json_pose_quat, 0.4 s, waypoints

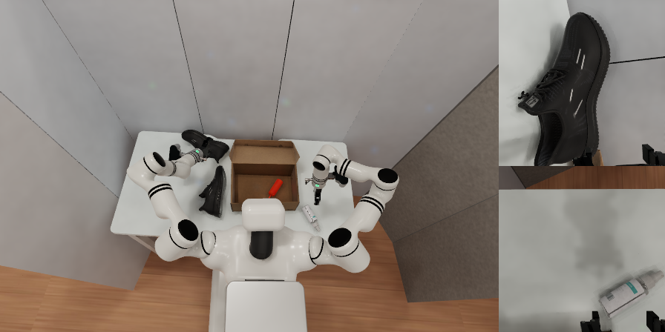R 307 -256 162, -3 -12 -99, -100 3 3, 58. L 548 257 163, 74 -24 -63, 60 -17 78, 62. Camera -172 40 1329, 47 1 -88, 5 -100 2
{"right": {"position": [0.307, -0.256, 0.162], "rotation": [0.055, 0.696, -0.715, 0.034], "gripper": 0.058}, "left": {"position": [0.548, 0.257, 0.163], "rotation": [0.353, 0.723, 0.539, 0.250], "gripper": 0.062}}

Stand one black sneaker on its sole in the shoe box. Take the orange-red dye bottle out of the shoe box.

{"right": {"position": [0.340, -0.179, 0.175], "rotation": [0.030, 0.842, -0.536, 0.042], "gripper": 0.059}, "left": {"position": [0.547, 0.257, 0.163], "rotation": [0.353, 0.722, 0.540, 0.250]}}
